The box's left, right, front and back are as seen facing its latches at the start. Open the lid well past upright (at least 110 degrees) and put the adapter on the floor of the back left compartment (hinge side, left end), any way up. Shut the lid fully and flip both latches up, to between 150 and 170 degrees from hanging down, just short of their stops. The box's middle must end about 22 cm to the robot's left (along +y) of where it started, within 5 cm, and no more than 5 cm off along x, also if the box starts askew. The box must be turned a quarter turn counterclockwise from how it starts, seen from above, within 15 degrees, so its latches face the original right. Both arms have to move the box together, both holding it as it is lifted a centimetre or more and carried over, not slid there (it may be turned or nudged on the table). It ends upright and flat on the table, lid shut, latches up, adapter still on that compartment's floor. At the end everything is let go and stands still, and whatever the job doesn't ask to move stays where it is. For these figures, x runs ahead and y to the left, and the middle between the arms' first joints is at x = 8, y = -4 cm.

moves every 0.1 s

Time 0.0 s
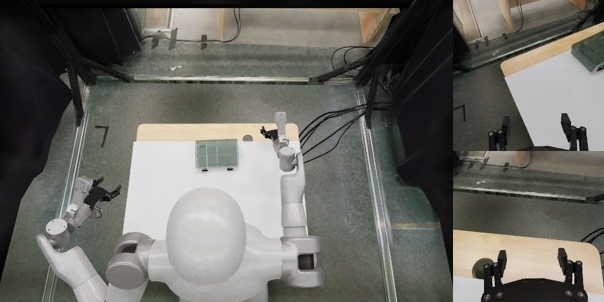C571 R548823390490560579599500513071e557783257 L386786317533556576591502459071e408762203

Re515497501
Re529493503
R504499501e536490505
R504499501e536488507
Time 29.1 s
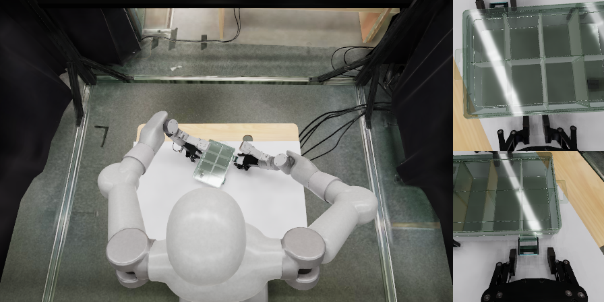C571 R508840357426560531538499593043e592747289 L465841362544588482461500408018e414745309

R490505499510501530500
R491508496507501523500
R489507495504500514500
R491501499502500508500
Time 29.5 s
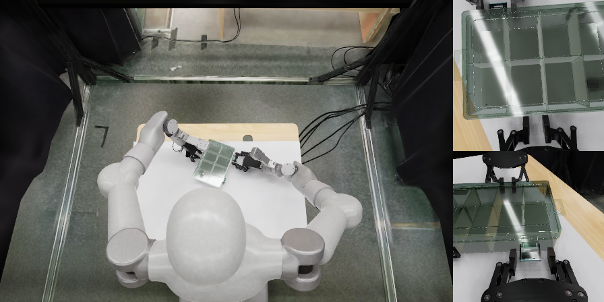C571 R505841358413534537539499592043e585758286 L465841362544588482461500408018e414745309

R495502499
R497500498
R497499498
R497499498
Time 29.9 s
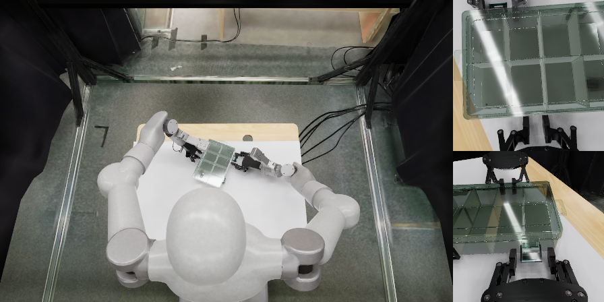C571 R505841358413533537539499592043e584759286 L465841362544588482461500408018e414745309

R498500499
R498500499
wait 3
R500499500500499500471
R501499500500499500471
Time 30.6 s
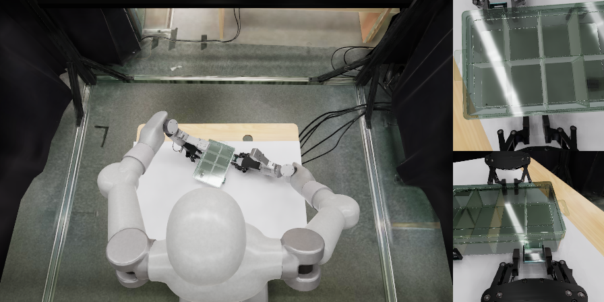C571 R504841357413533536538500592034e584759286 L465841362544588482461500408018e414745309

R501498502500500500480
R500497502500500500488
R499494502498500494488
R500492502495500487488
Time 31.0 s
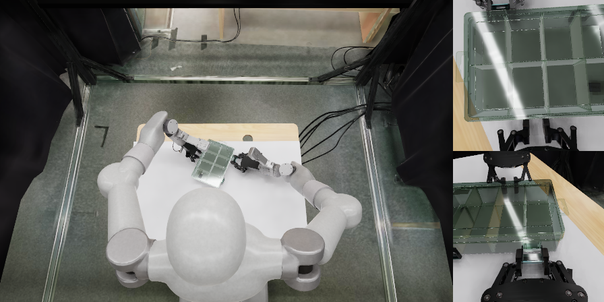C571 R504841357414536536539501592026e585758286 L465841362544588482461500408018e414745309

R501489503493499479490
R502488504491499474490
R501488504491499471490
R500489505491499470490
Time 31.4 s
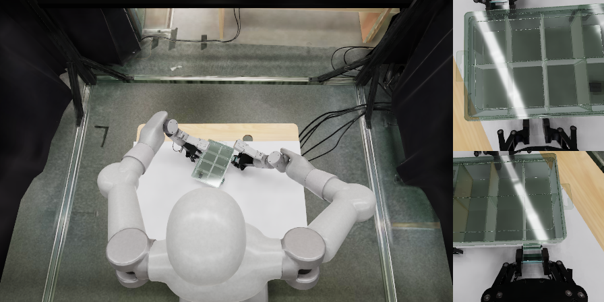C571 R505841356433569527539502592026e592745291 L465841362544588482461500408018e414745309

R497490505491499471490
R495491505490498471490
R494492504490498470490
R494493504490498470490
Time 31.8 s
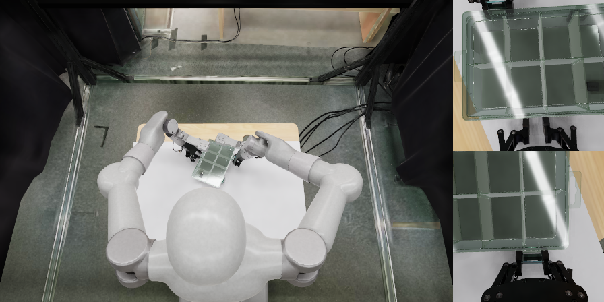C571 R506839357475596510539501592026e578737306 L465841362544588482461500408018e414745309

R494494503490499471490
R496495503490499472490
R499496502492499477490
R503497500494499481490
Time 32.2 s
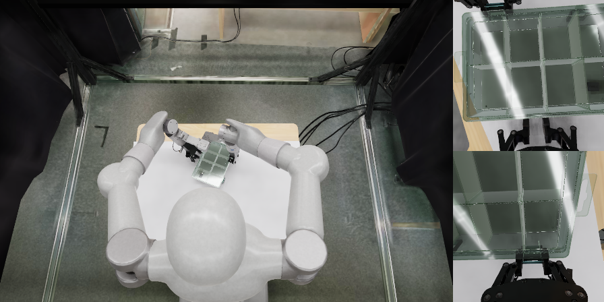C571 R506838356510599495539501592026e554733316 L465841362544588482461500408018e414745309

R503498500497499490490e468488505
R501499501500499496490e488492502
R502499502
R501499501
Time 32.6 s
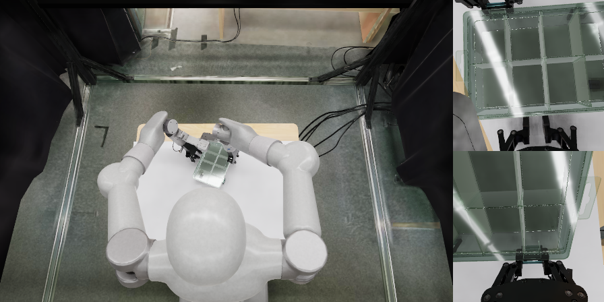C571 R506838356516598493538500593026e547730317 L465841362544588482461500408018e414745309

R502499501
R502499501
R502499501
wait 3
R502500500500500500522
R503500500500500500522 L500500499500499500500
R510501498502500507517
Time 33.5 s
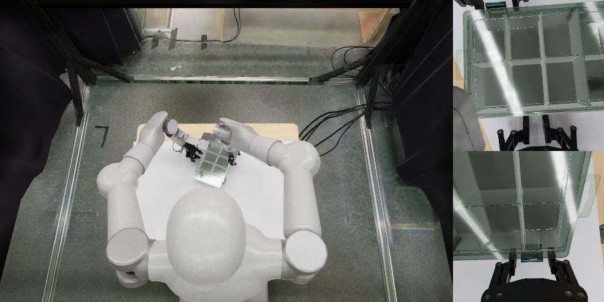C571 R507838356515599494537500593045e551730316 L465841362544588482462500408018e413745309

R517501496505500513500 L500500499
R522504492506502521500e575496486 L501500499499499500500
R519506488507501526500e577496477 L501500499
R515506486511501530500
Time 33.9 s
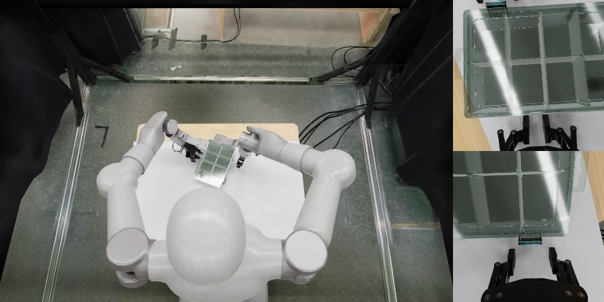C571 R512838355483598508536499593047e576730309 L465841362544588482462500407018e413745309

R506507482512501535500
R502510473511501537500
R501510472511502536500 Le499494503
R496510465508502531500 Le499494503
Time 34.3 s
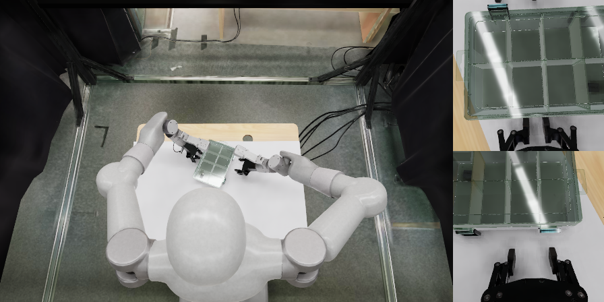C571 R510839349441577525536498593047e596735293 L465841361545587482463500407018e413744309

R492510461507501526500 L498500501
R485508460507501523500
R483508458505501521500
R480507464503500517500
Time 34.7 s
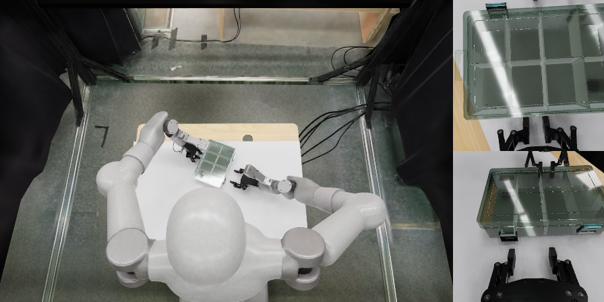C571 R504839336419548534538499593047e598745284 L465841361544588482462500407018e413744310

R479506472503500513500
R479504487503500509500
R480505496501500506500
R483502503501500505500
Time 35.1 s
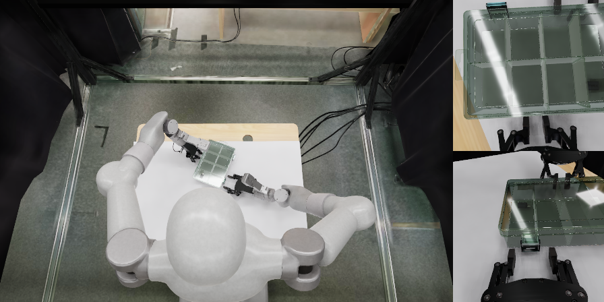C571 R495841330413534536538499593047e593753283 L465841362544588482462500407018e413743310

R486501504500500504500
R492501502
R496500500 Le499495502
Le499495502
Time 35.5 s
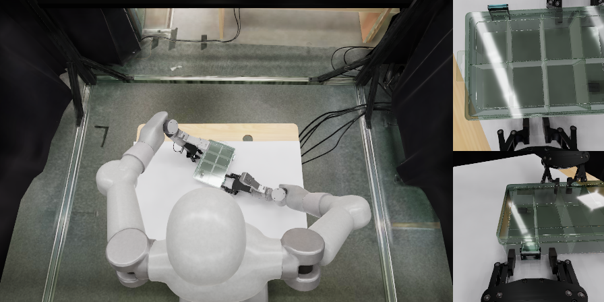C571 R493842331412532536538500593047e591755283 L465841362545588482463500407018e413743310

L498501500
hold
hold
hold
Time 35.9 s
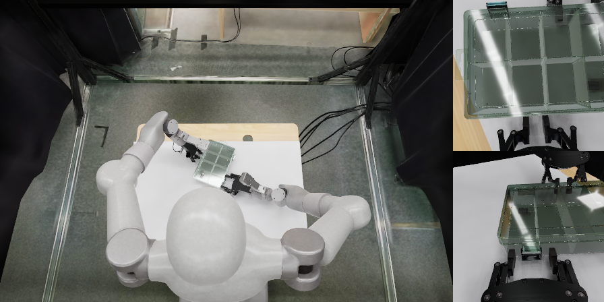C571 R493841331412532536538500593047e590755283 L465841362544588482462500407018e414743310

hold
hold
hold
R500500500500500500467
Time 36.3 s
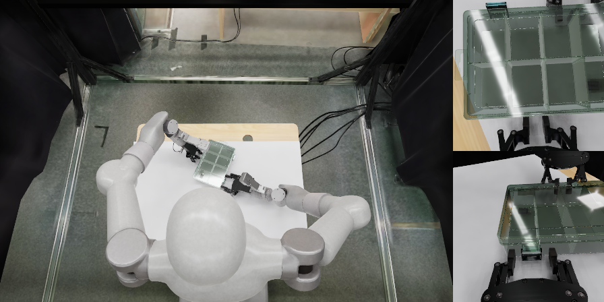C571 R493841331412532536538501593047e590755283 L465841362544588482462500407018e414742311

R501500500500500500467
R500499500500500500477
R500498500500500500488
R499495500498500494488
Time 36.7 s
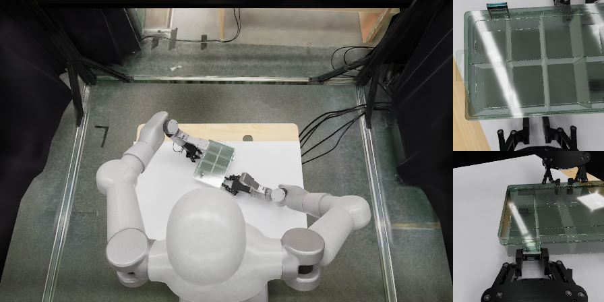C571 R492841331413533535538501593026e591754284 L465841362544588482462500407018e414742311

R499492501496500487488
R500491502493499479490
R500490503491499474490
R500490504491499471490
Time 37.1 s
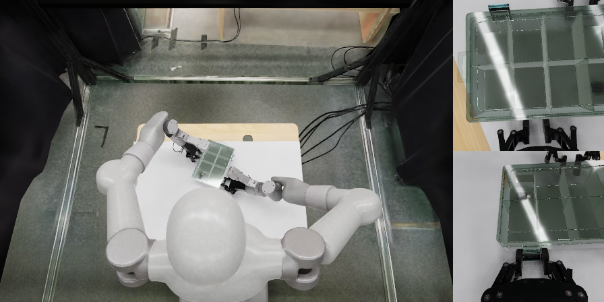C571 R493841330429564528538502592026e594745289 L465841362544588482462500407018e414742311

R500491504491499470490
R497492504491499470490
R495493504491498470490
R494493503490498471490
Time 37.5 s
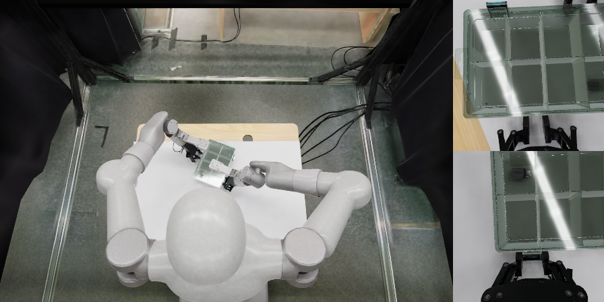C571 R495841330465593514539501592026e584739301 L465841362544588482462500407018e414742311

R494494503490498471490
R495496503490498471490
R496497502491498471490
R499497501493499477490e433473526
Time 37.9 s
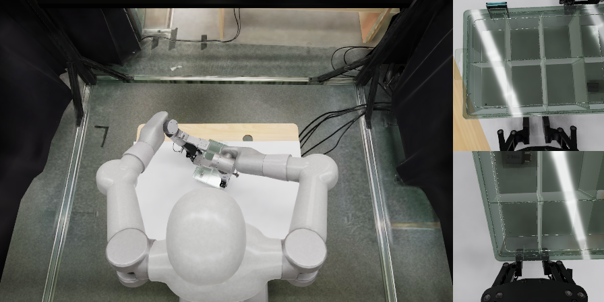C571 R495840329504600497539501592027e562738312 L465841362544588482462500407018e414742311

R503497500495498482490e439461521
R506497504498498489490
R503498506501498496490
R503499504
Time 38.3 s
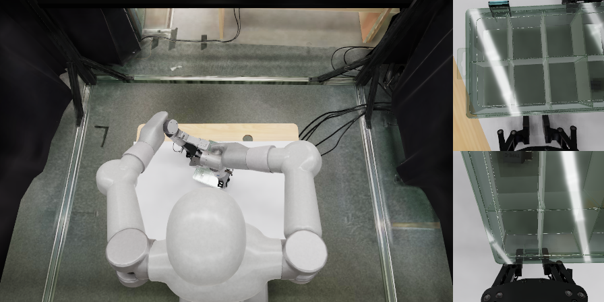C571 R496839329516598492537501593026e548730317 L465841362544588482462500407018e414742311

R502499503
R502499503
R502499503
R502500502
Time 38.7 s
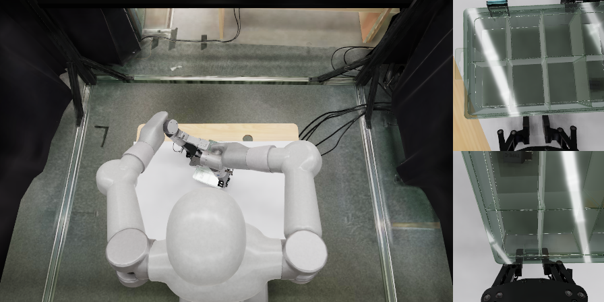C571 R496839329517598493537500593026e548729317 L465841362544588482462500407018e414742311

hold
hold
hold
hold
R501500500500500500518
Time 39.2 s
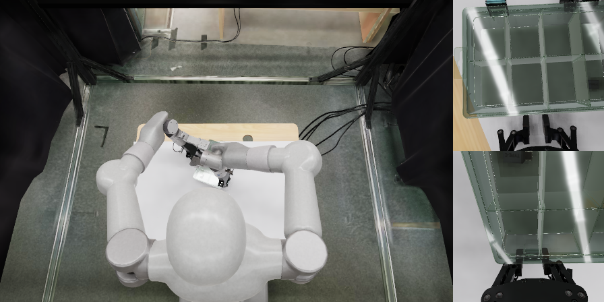C571 R496839329517598493537500593026e549729317 L465841362544588482462500407018e414742311

R502499499500500500518
R505499498502500505514e511483503 L501500499
R507499496504499511500e524477503
R512498498508499522500 L501500499500499500500
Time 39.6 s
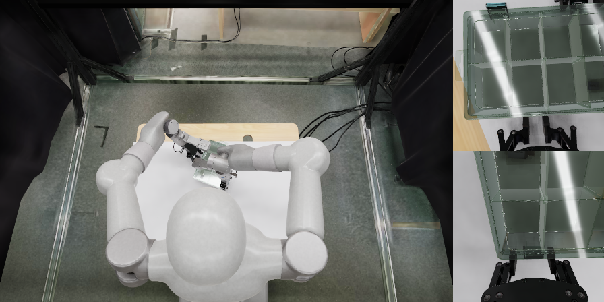C571 R497839329504600499536499593043e557725316 L466841361544588482463500407018e414742311

R511499498511500531500
R514504495511502537500
R510508494512502541500 L501500499
R509513491512502542500
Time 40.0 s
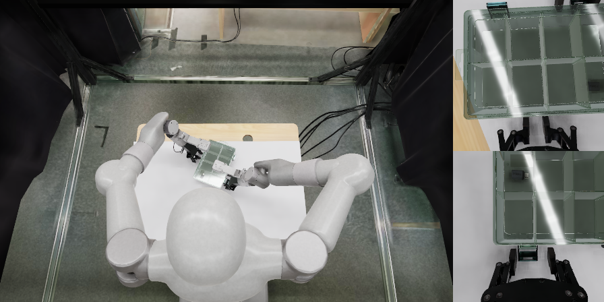C571 R497838331450584521535498594043e585727305 L466841361545588482463500407018e413742310

R506515492512502543500e541546453
R503515494510501539500e519553461
R502516494509501535500
R497512494506501523500 Le500495502
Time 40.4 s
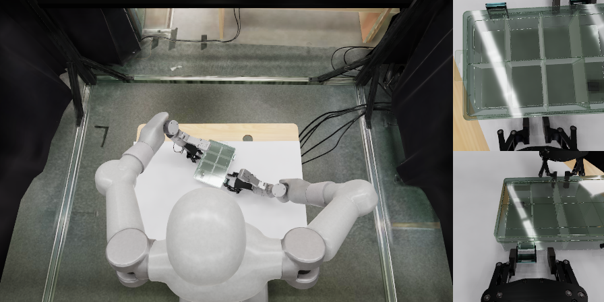C571 R496839332416544533536499593043e592743292 L466841361545588482463500407018e413742310

R492508493503501514500 Le500495503
R492502496501500507500
R497504497
R499502499
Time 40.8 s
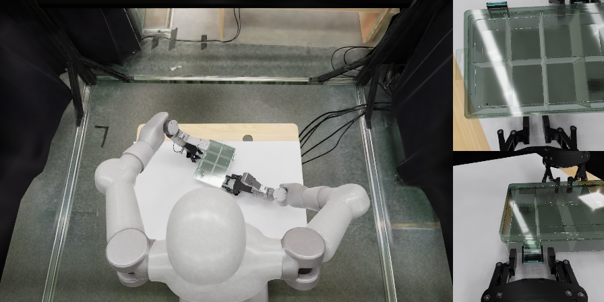C571 R494841330412533534536500593043e589750290 L465841361544588482463500407018e413741311

hold
hold
hold
hold
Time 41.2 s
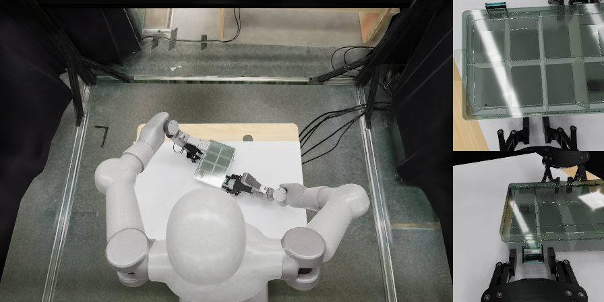C571 R494841330412533534536500593043e589751290 L465841361544588482463500407018e413741311

hold
hold
R500500500500500500471
R501499500500500500471
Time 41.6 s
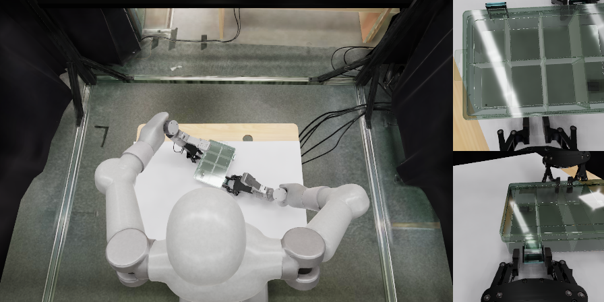C571 R494841330412533534536500593030e589750290 L466841361545588482463500407018e413741311

R500498501500500500480
R500497501500500500488
R500494501498500494488
R499492502496501488488
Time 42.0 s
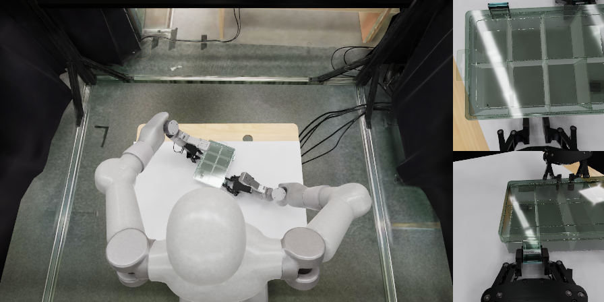C571 R494841330414539533537501593026e590747291 L466841361545588482463500407018e413741311

R499489503494500480490
R499488504492500474490
R499488505491499471490
R498489505491499471490
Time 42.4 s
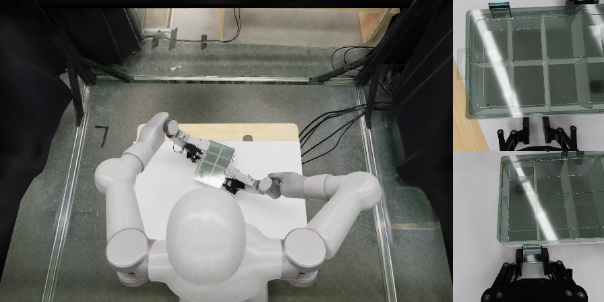C571 R495841329437574525538502592026e591735298 L466841361545588482463500407018e413741311

R496490505491498471490
R494491504491498471490
R493492504491498471490
R493493504491498471490
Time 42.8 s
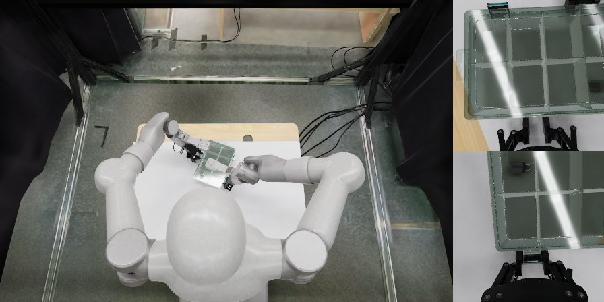C571 R496839329475596509538502592026e576728310 L466841361545588482463500407018e413741311

R494495504491498471490e438498523
R495496503491498472490e430498518
R497497502493498477490
R501497501495498482490
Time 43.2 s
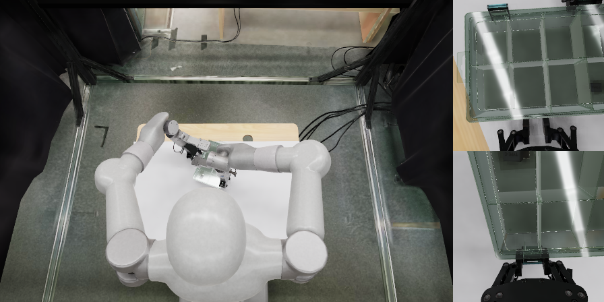C571 R496838329508600495538501593026e555727317 L466841361545588482463500407018e413741311

R502499501498499491490
R500499502e488492502
R501500502e494491502
R501499502
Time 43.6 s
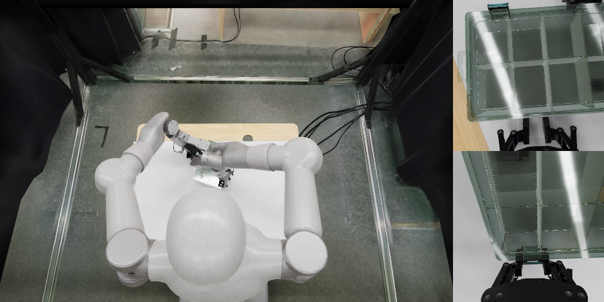C571 R496838329516598493537501593026e548726318 L466841361545588482463500407018e413741311

R501499502
R501500502
hold
hold
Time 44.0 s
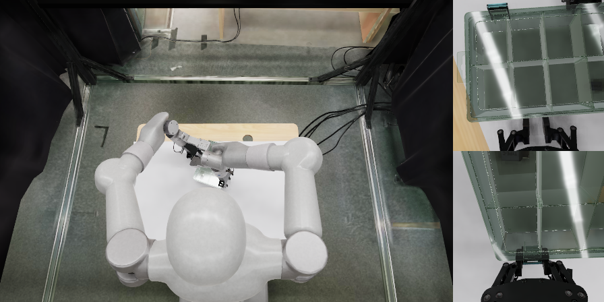C571 R496838329516598493537500593026e548726318 L466841361545588482463500407018e413741311

hold
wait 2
R501500500500500500514 L500500500500500500540
R502499499500500500511 L500500500500500500540
R510500496502500507508e518484502 L500500500500500500540
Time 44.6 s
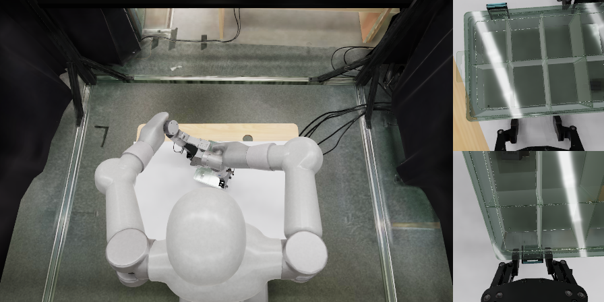C571 R497838329514599494537500593036e551724318 L466841361545588482463500407055e413741311

R516501494504499514500e540479500 L500500500500500500522
R524501496507499519500 L500500500500500500510
R521502495508499524500
R518505499510500526500 L500500498
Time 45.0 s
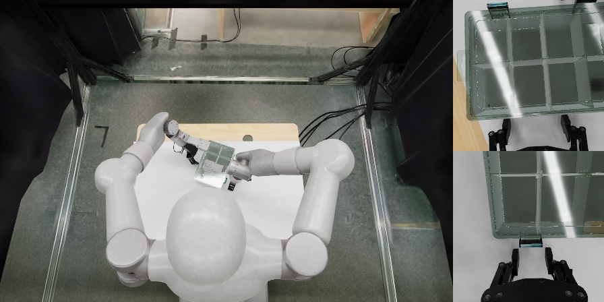C571 R502839329483598508533498594036e571720314 L466841361545588482463500407070e413741311

R513506507512500526500 L499500496
R509508515514500527500e554522466 L496500494500499500500
R507509521515500527500e545531465 L495500493
R507509522511501521500 L495500492500498501500
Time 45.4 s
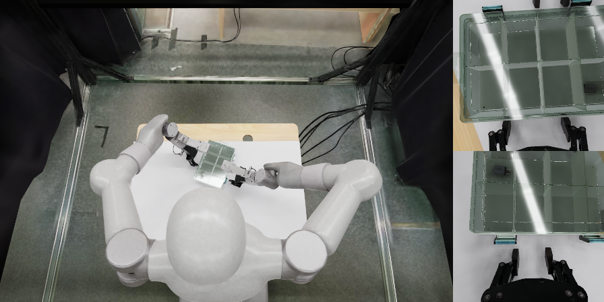C571 R503840337447580528533489594036e589727302 L465841359545588483464500407070e409740310

R505508521508501514500 L496500492
R494502518504501507500 L496500493
R489502511e495511500 L497501495
R489500505e496508500 L497501498
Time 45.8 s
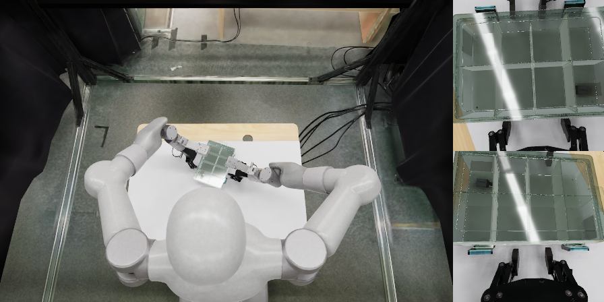C571 R501840344441574533535486593036e590731300 L465841356545588483465500406070e406739309

R496502500 L498501499
R500503498 L498500500
R500502499
R500501499 L498501500
L498501500
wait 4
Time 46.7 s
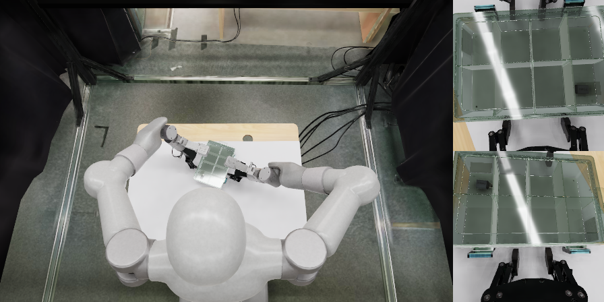C571 R501840344441574533535487593036e590732300 L464841356545588483465500406070e406739309

R497501499500500500471 L501500500
R495501500500500500471 L503500499
R493501500500500500481 L505500498
R493501501 L507500498
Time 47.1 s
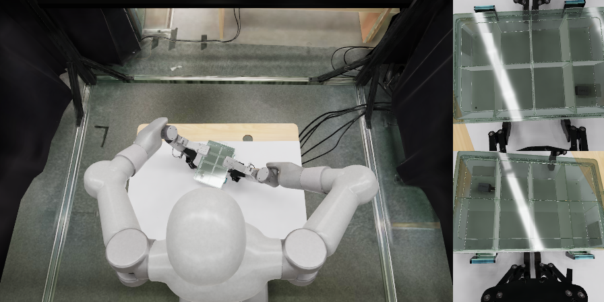C571 R498841344441574533534487593006e589733301 L465841356545588483466500406070e406739309

R491500502 L509500498
R491498504 L511499497
R493494503 L511495497
R493489502 L510491497500502497500
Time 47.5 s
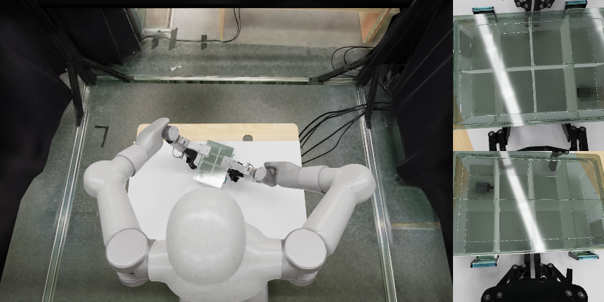C571 R498842344442575532535487593005e588733302 L465841356543589484466499406070e405738309

R493481502 L510484497500502497500
R494475504 L511478498
R495475506 L511478499
R495478505 L511481499
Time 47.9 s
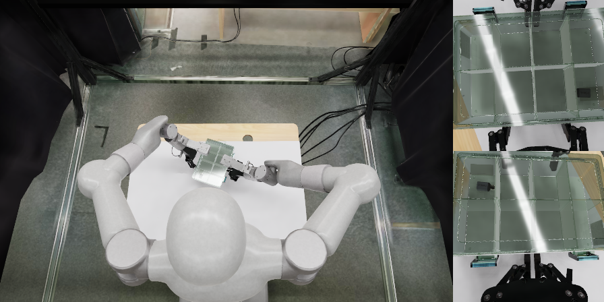C571 R497836343442575532535487593005e590730301 L465835356543589484466500406070e402735309

R495485504 L511488498
R495490504 L511493498
R494492504 L511496498
R494492504 L511496498
R494493504 L511496498
R494493503 L511496498
R494493503 L511496498
R494493503 L511496498
R490490505 L507493498499500497500
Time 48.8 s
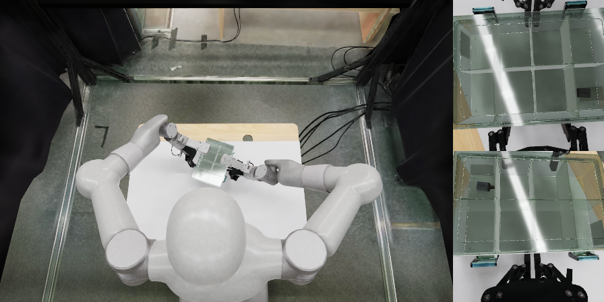C571 R497834344442575532535487593005e590729301 L465834356543589484466499406070e401734308

R486488507502499502500 L503491498499499497500
R476487511502496502500 L493491499500497498500
R469488513501494502500 L486491500500496498500
R460488517501492502500 L477493501500494498500
